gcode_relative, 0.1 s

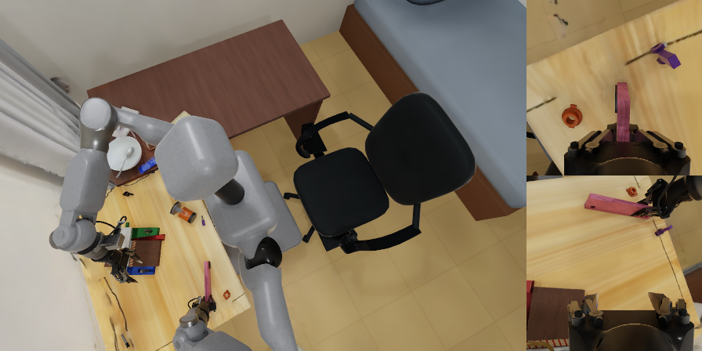R 431 57 180, -6 45 -89, 29 86 42, 72. L 266 251 -3, -10 -24 -96, 95 -33 -1, 13. Camera -7 210 1188, -13 -28 -95, -90 43 0

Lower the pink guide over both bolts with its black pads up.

T1 G91 G1 X0.0 Y0.0 Z0.0 A0.0 B0.0 C0.0 S72.5
T2 G91 G1 X-0.8 Y-0.6 Z10.3 A-0.3 B0.8 C0.4 S0.0
